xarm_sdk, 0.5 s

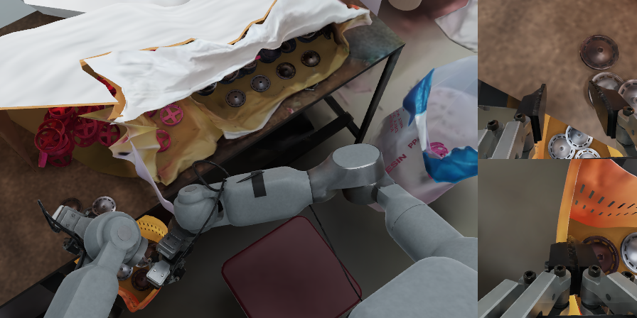R 398 248 -71, -12 57 -81, 89 42 16, 3. L 576 335 77, 49 30 -82, 55 -84 2, 39. Camera 115 174 1124, 36 -23 -91, -53 -85 0
right.set_servo_cartesian([397.9, 247.6, -71.0, 168.9, -33.9, 121.5])
right.set_gripper_position(24)
left.set_servo_cartesian([575.8, 335.0, 76.6, 178.5, -35.4, 34.0])
left.set_gripper_position(330)

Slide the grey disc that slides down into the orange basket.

right.set_servo_cartesian([397.9, 229.1, -70.3, 169.0, -34.0, 121.5])
right.set_gripper_position(0)
left.set_servo_cartesian([651.7, 354.7, 59.8, 179.2, -29.4, 55.4])
left.set_gripper_position(317)
